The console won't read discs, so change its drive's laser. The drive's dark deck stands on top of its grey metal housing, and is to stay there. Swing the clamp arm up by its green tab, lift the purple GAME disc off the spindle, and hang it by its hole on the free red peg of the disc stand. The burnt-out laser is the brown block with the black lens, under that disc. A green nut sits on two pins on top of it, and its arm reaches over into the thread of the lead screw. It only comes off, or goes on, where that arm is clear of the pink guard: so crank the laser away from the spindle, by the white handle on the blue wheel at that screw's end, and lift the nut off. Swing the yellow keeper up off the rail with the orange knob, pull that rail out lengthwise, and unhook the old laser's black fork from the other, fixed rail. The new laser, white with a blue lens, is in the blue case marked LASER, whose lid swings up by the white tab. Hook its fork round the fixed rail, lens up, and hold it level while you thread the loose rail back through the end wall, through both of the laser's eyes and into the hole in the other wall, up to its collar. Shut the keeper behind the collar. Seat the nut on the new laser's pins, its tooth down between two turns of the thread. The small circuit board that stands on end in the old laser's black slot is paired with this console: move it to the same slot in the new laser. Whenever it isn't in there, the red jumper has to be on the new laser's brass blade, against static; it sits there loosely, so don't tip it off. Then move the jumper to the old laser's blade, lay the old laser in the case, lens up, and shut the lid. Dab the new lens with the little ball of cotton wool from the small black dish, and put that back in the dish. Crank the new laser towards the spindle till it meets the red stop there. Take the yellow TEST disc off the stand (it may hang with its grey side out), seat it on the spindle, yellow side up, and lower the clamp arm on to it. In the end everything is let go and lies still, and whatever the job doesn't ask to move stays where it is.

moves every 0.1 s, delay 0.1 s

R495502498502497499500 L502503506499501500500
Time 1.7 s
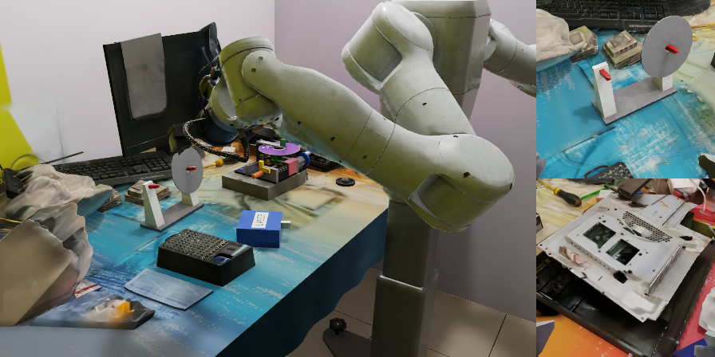C520 R601563646420559511513499599079e672544566 L469563462458558569586501551079e567557405

R490503496504494497500 L504505511499503499500
R476507490508488494500 L510512525498507499500
R466510486511482491500 L514517536496509499500
R454515480515475488500e498482522 L519522549495512498500e486493492
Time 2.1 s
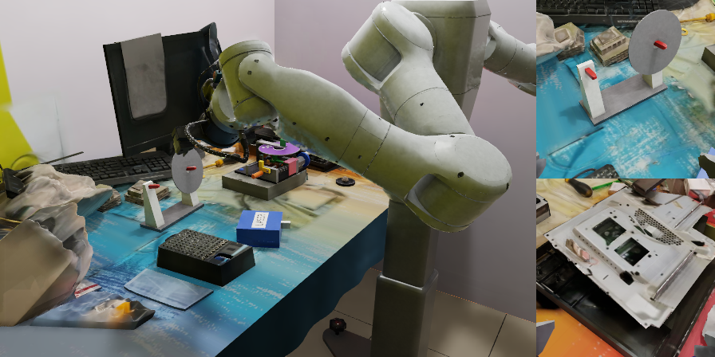C520 R593565642424564505497488599079e671541570 L471567471464561570589502545079e564556404

R447517478518472486500e495479529 L521524555495514497500e477491490
R445520474518470485500 L526526557495515496500
R444518475518470485500 L526525557496515497500
R446518474519470486500 L528523556499516499500
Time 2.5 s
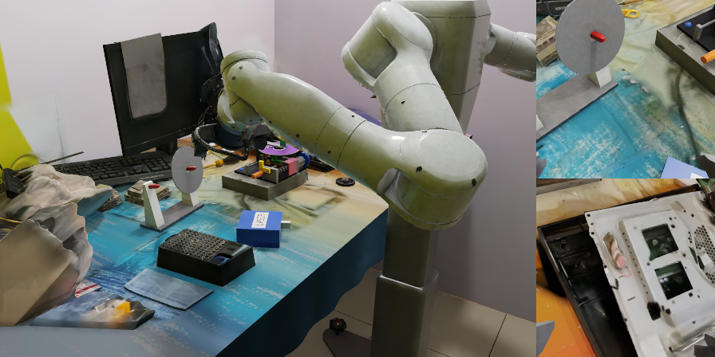C520 R572572634438578497455468583079e667534583 L479577492479567571596501527079e554555402

R447517472519469486500 L529522556501516499500
R451517469519470487500 L532520555503516498500e465497501
R452515468520470488500 L535517555505517499500e464497503
R456514465520470489500 L535517549507516499460
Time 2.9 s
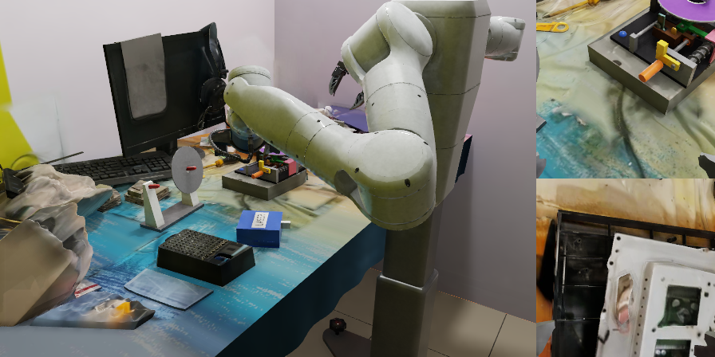C520 R554577625452588499425459552079e657525597 L489584512494565576600500508079e543555402

R458513464520470489500 L536515547509515499460
R462513461520470491500 L530512539508512499460
R464512460520470492500 L524510532506510499466
R468510458520471492460 L515507521504507499479
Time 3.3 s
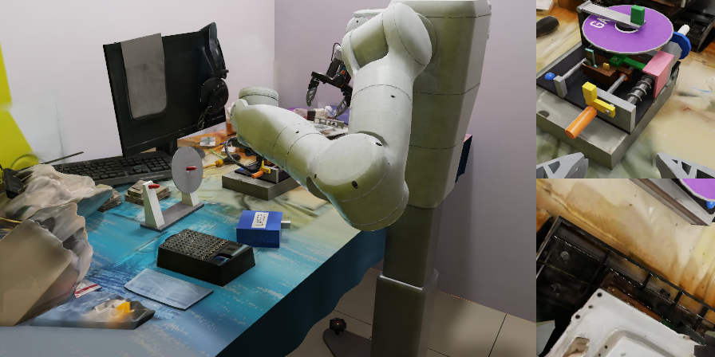C520 R538582612462592509408462504079e639515610 L501589530509556582599500489028e533557406

R469509457520471493460 L509505513503504500491
R472509455520471494460 L504502505
R474508454520471495478 L501501502
R476508455519472495490e433475498
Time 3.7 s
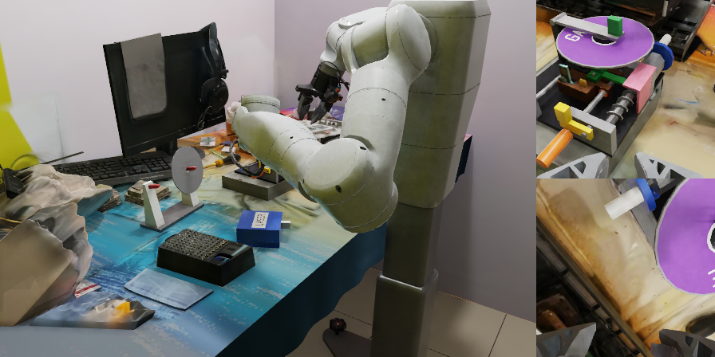C520 R524585594463590524415478452028e613505615 L505590534514553584599500484013e530559408

R476508458518473495500e431475491
R480504467516478496500
R484503473513482497500
R489503482508488498500
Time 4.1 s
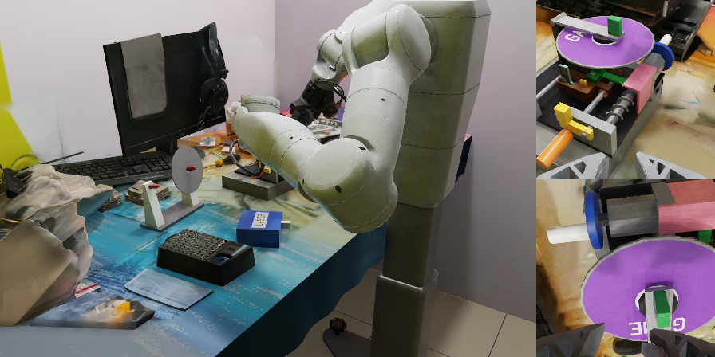C520 R516587581459586530432494427026e593499613 L505590534514553584599500484013e530559408

R494503489505493498500
R497502496503497499500
R499501498
hold
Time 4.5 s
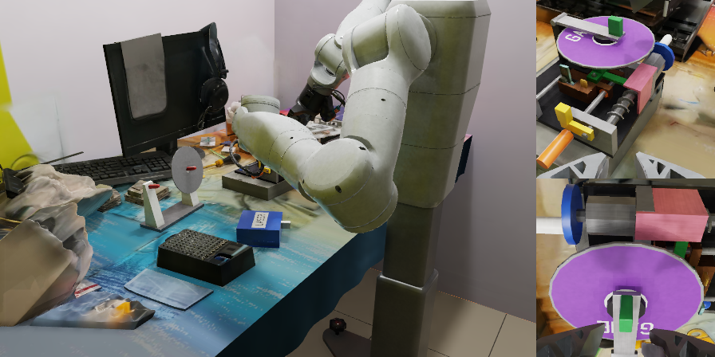C520 R514587577458585532439500421026e585496610 L505590534514553584599500484013e530559408

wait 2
Re497487494
Re493474488
R499498502e491468483
R499497503e491468481
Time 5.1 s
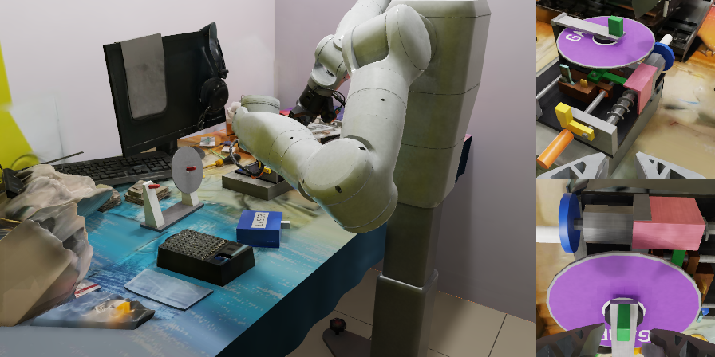C520 R514588576458585531439499421026e583490606 L505590534514553584599500484013e530559408

R499497503e491469479
R498497503e491470477
R499497503e491471475
R499497503e492473474
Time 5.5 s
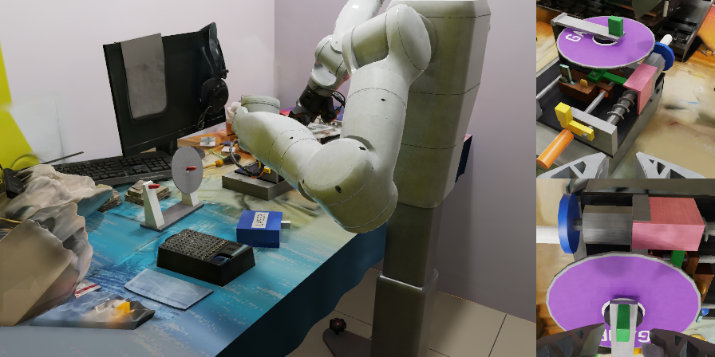C520 R514588576458585531439499421026e579478597 L505590534514553584599500484013e530559408

R499497503e492474473
R499497503e492476471
R499497503
R499497503
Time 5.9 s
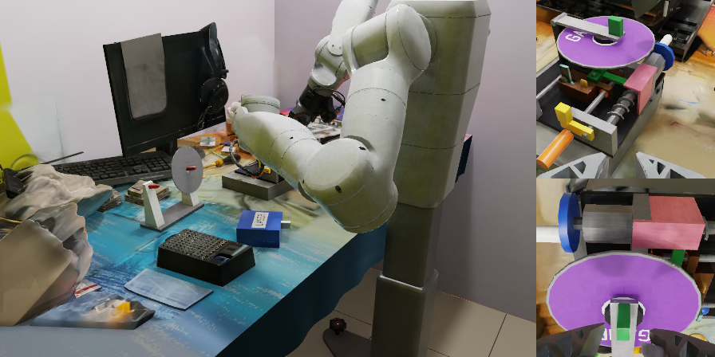C520 R514588576458585532439500421026e576471589 L505590534514553584599500484013e530559408

hold
hold
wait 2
R497505503
R494509505
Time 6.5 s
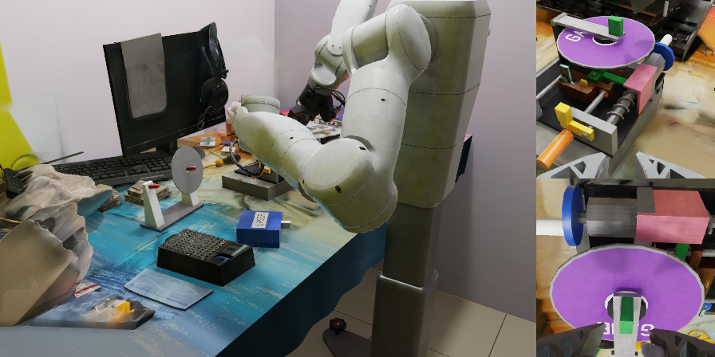C520 R514588577458585532439500421026e575470587 L505590534514553584599500484013e530559408

R490518509
R487524510
R491521508
R495515505
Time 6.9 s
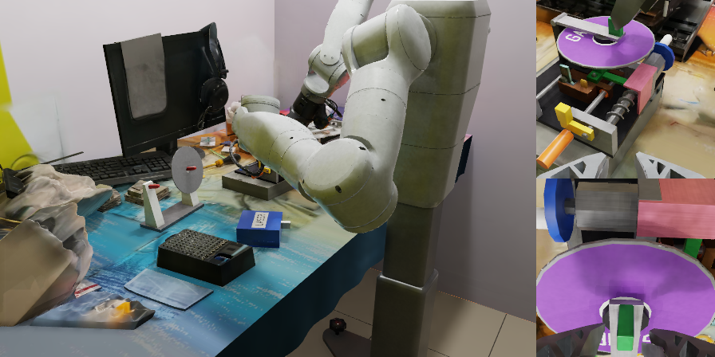C520 R509595581458585533439500421026e570474588 L505590534514553584599500484013e530559408

R497508502
R499503501
hold
hold
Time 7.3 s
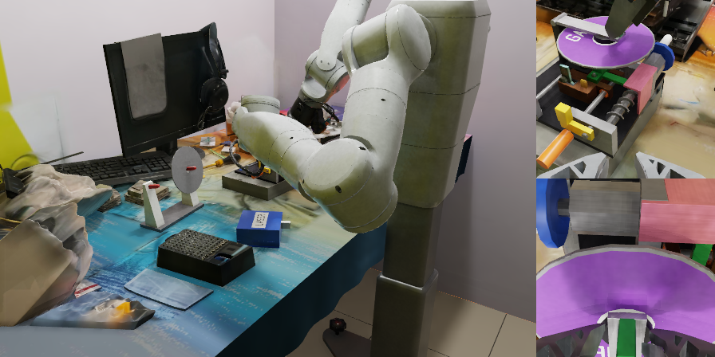C520 R509597581458585533439500421026e569476588 L505590534514553584599500484013e530559408

R500501500500499500481
R500501500500499500481
R500501500500500499490
hold
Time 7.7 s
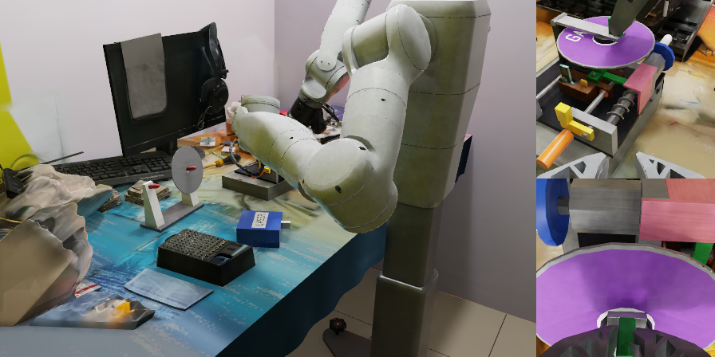C520 R508597581458584532440500420009e569476588 L505590534514553584599500484013e530559408

hold
hold
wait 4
R499495501498500499500
R498489502497500497500
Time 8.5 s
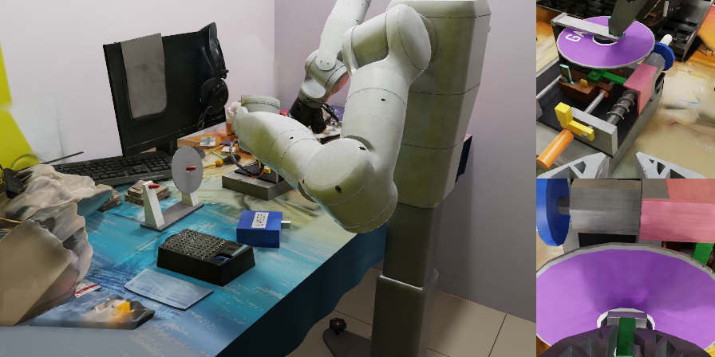C520 R508597581459585532440501420009e570475588 L505590534514553584599500484013e530559408

R494478505495500495500
R489470509495501493500
R482468514494501494500
R479470516494501494500
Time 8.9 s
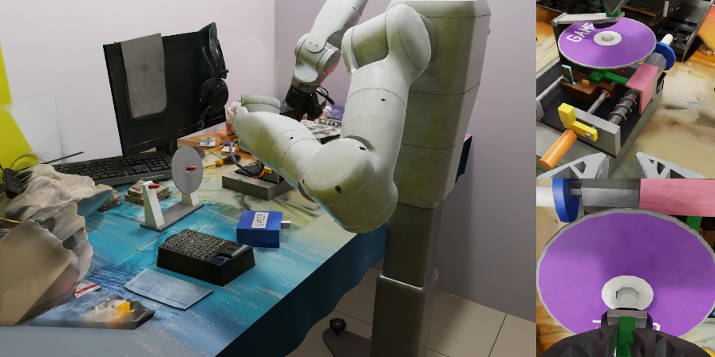C520 R507590582468592525440501420009e575472589 L505590534514553584599500484013e530559408

R474473520494501494500
R472476522495501494500
R471483523495502494500
R471489522494501493500
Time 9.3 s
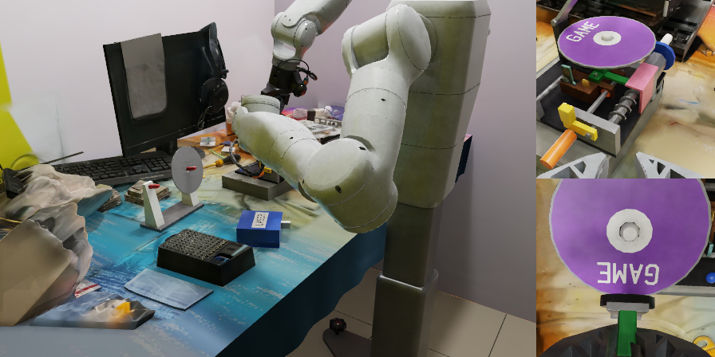C520 R498580589481597515440500420009e574473590 L505590534514553584599500484013e530559408

R471495523494501493500
R472500523495501493500
R479503517497501495500
R486504512498501497500
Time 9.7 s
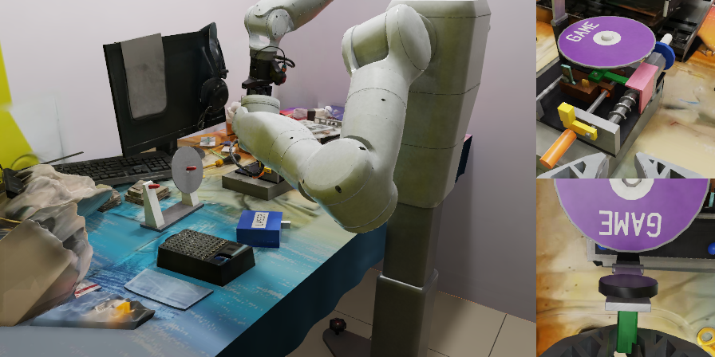C520 R489579596490599508440500420009e567479589 L505590534514553584599500484013e530559408

R494503506
R497502503
hold
hold
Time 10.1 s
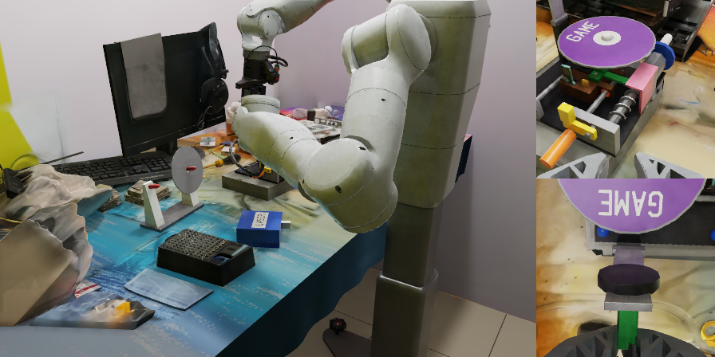C520 R486579598492600506440500420005e564482589 L505590534514553584599500484013e530559408

hold
hold
R500500500500500500517
R500500500500500500517
R500500500500500500510
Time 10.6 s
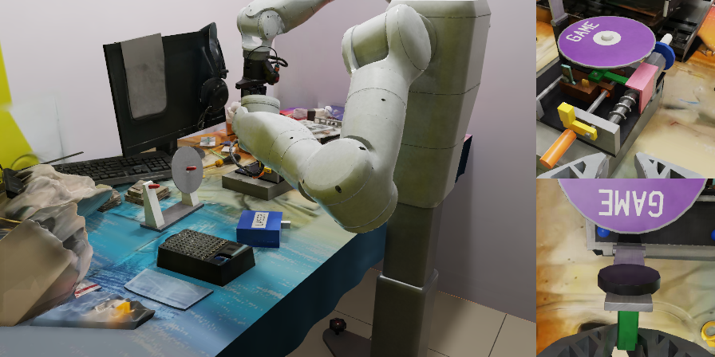C520 R486580598492600506440500420015e564482589 L505590534514553584599500484013e530559408

hold
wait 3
R501495500
R501489499
R502480499499501500500 L502500502500501503500
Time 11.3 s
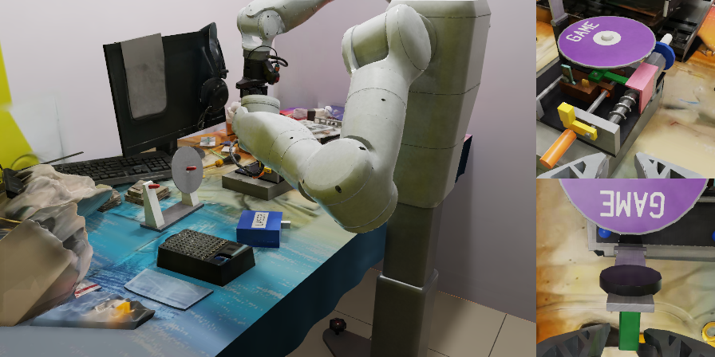C520 R487579598493600506440501420021e564482588 L505590534514553584599500484013e530559408

R503474499 L503501505500501505500
R506480501496505501500 L508502512501502512500
R509489501493509500500 L510503517502503518500
R518500505488515499500 L518504523503505524500
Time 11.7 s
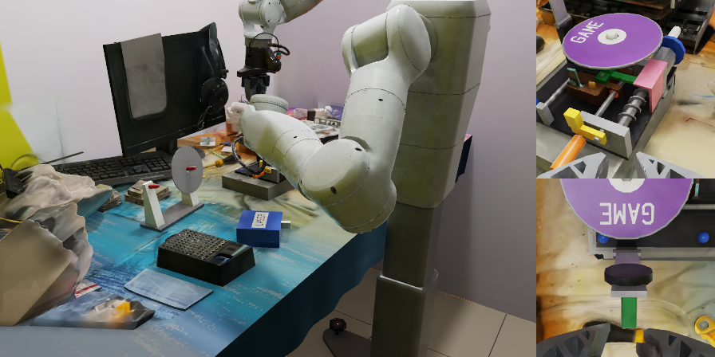C520 R489572597494600500434496425021e568479590 L505592539505554584597517483013e529560410

R523505506485519499500e520508523 L519506526503505528500
R528508509482523498500e526511528 L524506528503506529500
R529510504479525498500 L523506529503506529500
R531511506479525498500 L524506529503506528500
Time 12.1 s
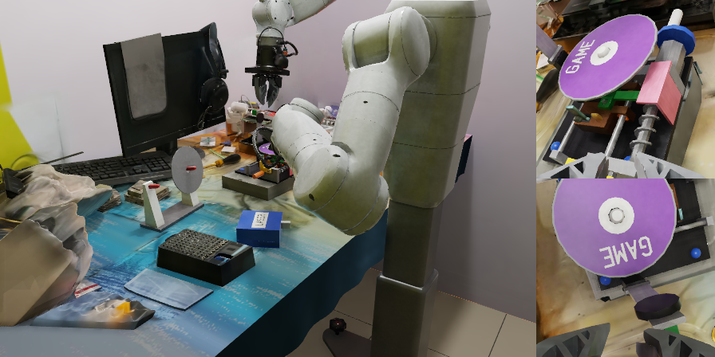C520 R499574599493597477414482452021e577482598 L510595549486549586578559479013e527565414

R532512507480525497500 L522508529503505528500
R532512508479525497505 L521510529503505529500
R532511507479525498505 L521510528503505529500
R532511508479526497500 L520510526502505526500
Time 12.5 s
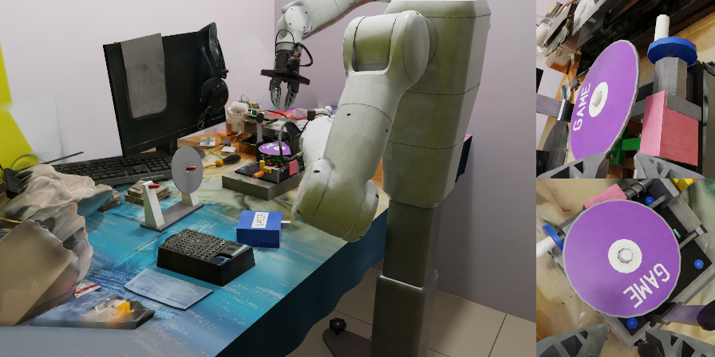C520 R510577601485589456404477486023e587486606 L516596560473538589548585478013e527572422

R532511506479526497500 L518510524501504524500
R531511507479525498500 L513508519501503520500
R531511506479525498500 L511508515501503516500
R530510506481524497500 L506505510501502511500e506507510
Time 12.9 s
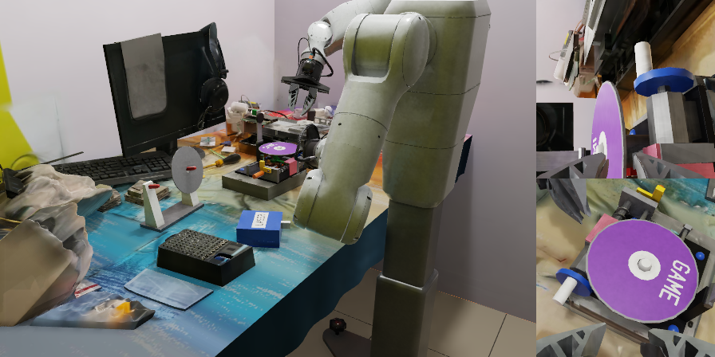C520 R521581604469573440406482528025e603493612 L521599569467526591517596479013e527578431

R528509505481522497500 L504504507500501506500e506505506
R521506504485518499500 L502503502
R518506504488515499500e532517500 L501502500
R511502502492510500500e522513499
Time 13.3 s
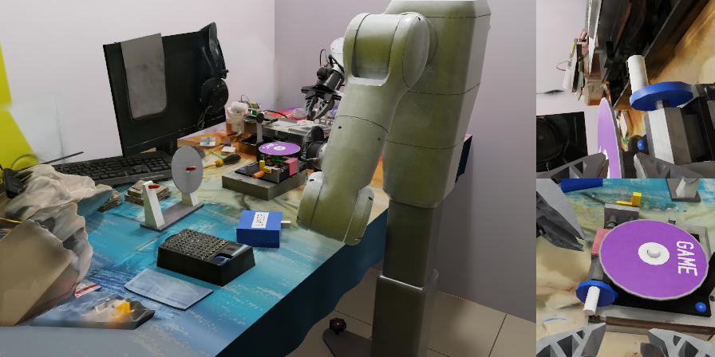C520 R532585606452559435419498558025e618500614 L523600571467523591508597479013e528579434

R506501502495506500500
R502500500498503500500
hold
hold
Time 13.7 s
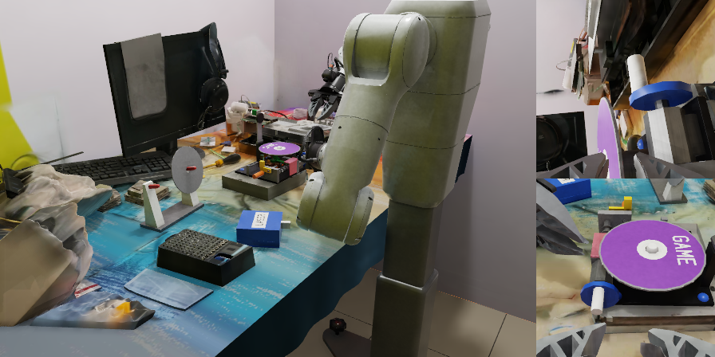C520 R534586606449556435422500562025e622503614 L523600571467523591508597479013e528580434

hold
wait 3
L501501505500499500500
L501501510500498500500
L501501515500497500500
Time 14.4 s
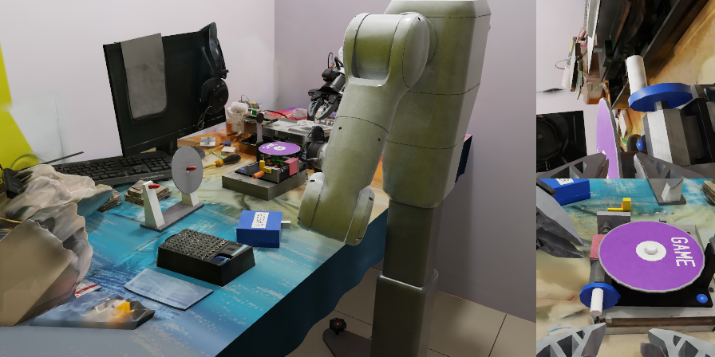C520 R534585606448556436422500563025e622503614 L523600573465523591509597479013e529581436

L499501518501497501500
L497500518
L494500516
L493497513
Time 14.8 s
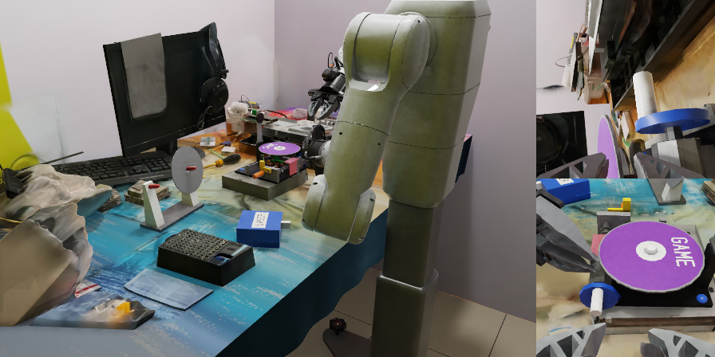C520 R534585606448556436422500563025e623503614 L523601578463522590509597479013e531584442

L492496511
L493495510
L494496508
L496497505
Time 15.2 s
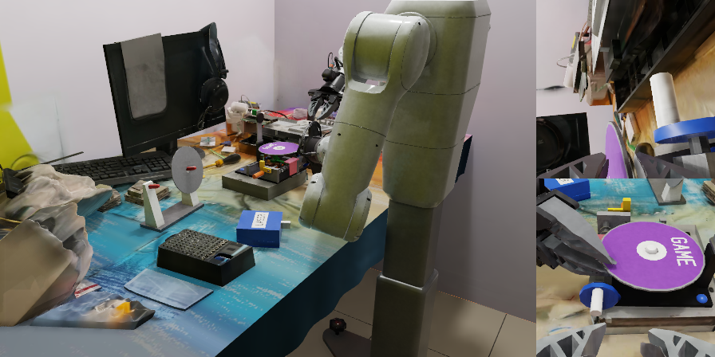C520 R534585606448556436422500563025e623503614 L520599583463522590508598480013e530584445

L498499502
hold
hold
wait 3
L499499501500500500487
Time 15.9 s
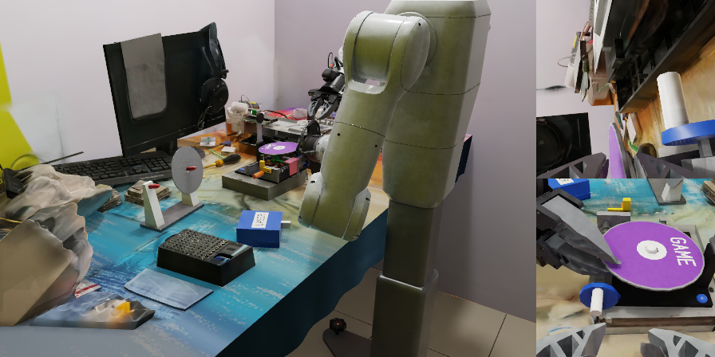C520 R534585606448556436422500563025e623503614 L520599583463522590508598480013e530585446

L499499500500500500487
hold
hold
hold
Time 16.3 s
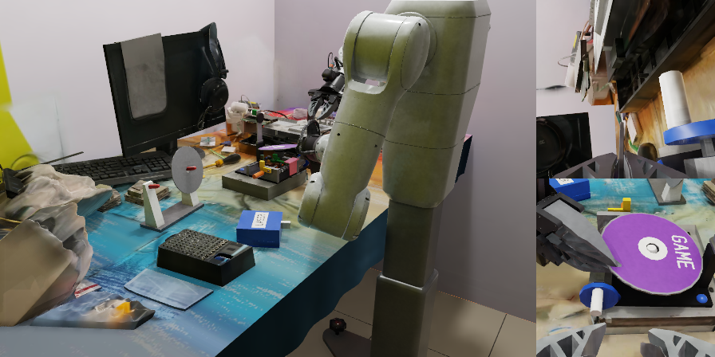C520 R534585606448556436422500563025e623503614 L520599583463522590508598480002e530584446

hold
L500496500
L500492500
L500485500
L500480499
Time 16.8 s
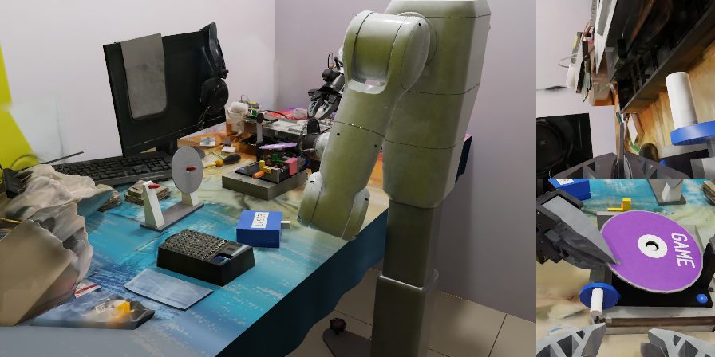C520 R534585606448556436422500563025e623503614 L520597583463523590509597479002e529584446

L501482500
L501488500
L501495500
L501497500
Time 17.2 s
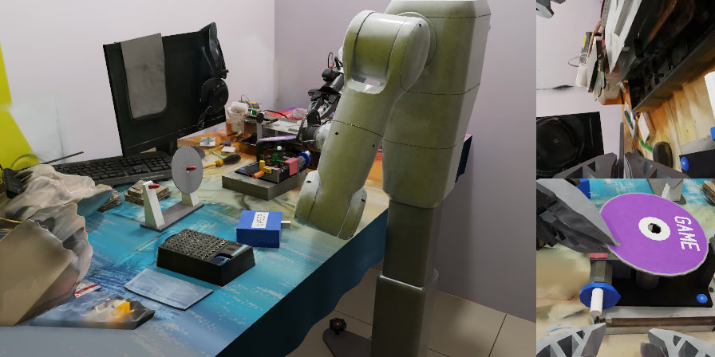C520 R534585606448556436422500563025e623503614 L520592583463522590509597479002e528584447

hold
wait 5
L496499495498499498499
L493497490496498496499
L483491479491496492499
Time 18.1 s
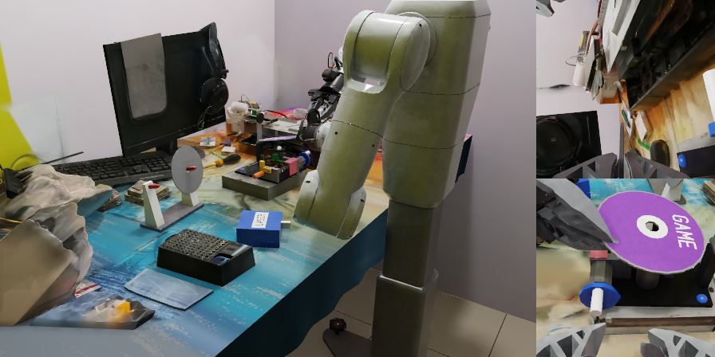C520 R534585606448556436422500563025e623503614 L519591581462526589512596476002e526583446

L476487470487494488499
L468479463486493486499
L466479459485492485499
L460480458484491486499e481490500
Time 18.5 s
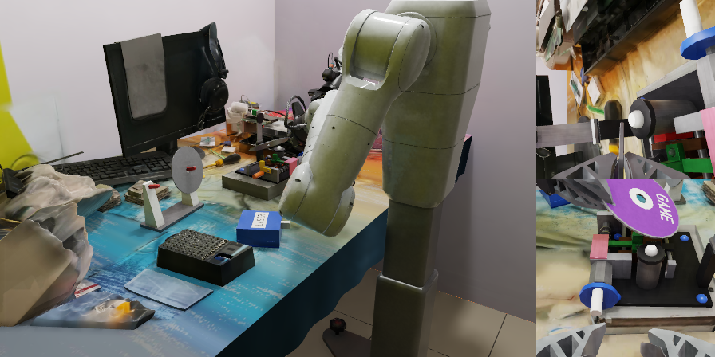C520 R534585606448556436422500563025e623503614 L509589565464555575535583457002e519579443

L459483460484491485499e478489505
L456487461484491485499
L452489461483491486499
L450494462483490485499
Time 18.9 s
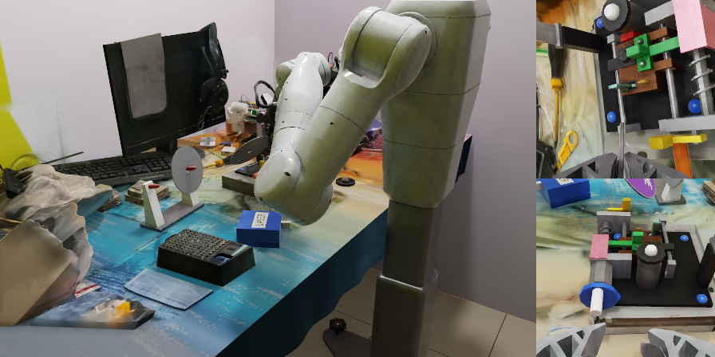C520 R534585606448556436422500563025e623503614 L497586550472577557555562444002e509572443

L447495462483490486499
L444498461481490487499e458429484
L445500462481490486499e468432491
L442502464481490486499
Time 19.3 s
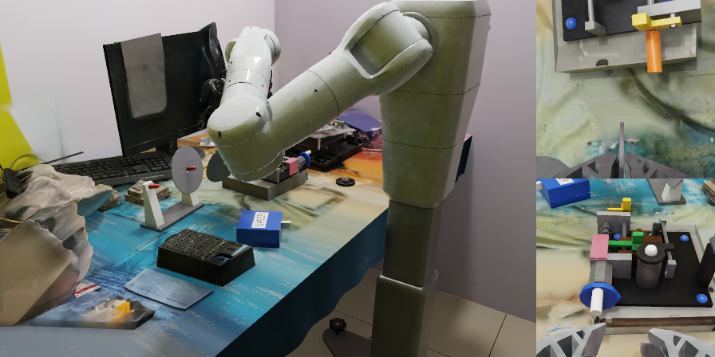C520 R534585606448556436422500563025e623503614 L480586534488594532573530439002e491548439

L442504465481490486499
L444507467482491486499
L444507468482491487499
L453506473485492490499
